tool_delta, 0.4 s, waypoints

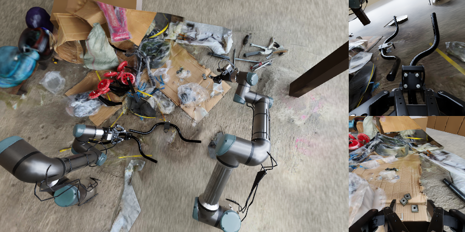R 283 1232 649, -56 68 47, 65 1 76, 70. L -328 1283 219, 73 68 2, -27 33 -91, 39. Camera 1344, 0 96 27, 100 0 0

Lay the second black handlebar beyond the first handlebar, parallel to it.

R500500500500500500501 L589466390500500501461
